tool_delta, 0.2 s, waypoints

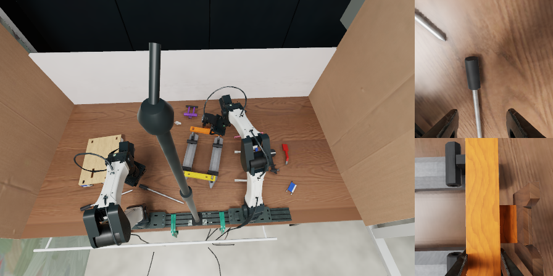R 28 870 565, -48 87 10, 19 -1 98, 24. L -327 902 314, -3 100 6, 42 -4 91, 40. Camera 1010, 0 86 52, 100 0 0

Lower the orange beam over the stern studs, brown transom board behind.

R502499501501501500476 L499487525506497493501
